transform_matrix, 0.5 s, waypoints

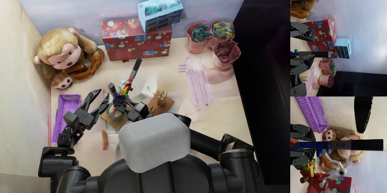R 414 131 191, 68 69 -26, 71 -70 -1, 18. L 398 167 319, 80 -58 -15, -59 -81 -4, 35. Camera 6 15 1266, 35 -2 -93, -10 -99 -2
right matrix: 0.187 0.710 0.679 0.414 0.180 -0.705 0.686 0.131 0.966 -0.006 -0.259 0.191; gripper: 0.018
left matrix: 0.100 -0.591 0.800 0.398 -0.121 -0.806 -0.580 0.167 0.988 -0.039 -0.152 0.319; gripper: 0.035

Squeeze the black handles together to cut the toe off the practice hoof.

right matrix: 0.187 0.710 0.679 0.414 0.180 -0.704 0.687 0.131 0.966 -0.006 -0.259 0.190; gripper: 0.000
left matrix: 0.051 -0.659 0.750 0.396 -0.047 -0.752 -0.658 0.158 0.998 -0.002 -0.070 0.321; gripper: 0.036
